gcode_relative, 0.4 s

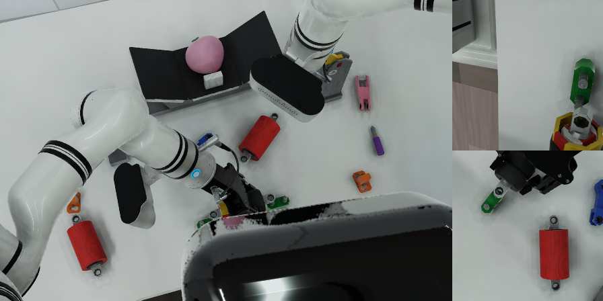R 391 -116 132, 9 8 -99, 74 66 12, 54. L 258 -32 52, -22 -53 -82, 95 5 -29, 43. Camera 16 71 922, 36 -9 -93, -24 -97 0

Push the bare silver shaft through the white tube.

T1 G91 G1 X0.0 Y0.0 Z0.0 A0.0 B0.0 C0.0 S54.5
T2 G91 G1 X-0.3 Y-0.2 Z-1.2 A0.0 B-0.1 C-0.1 S0.0
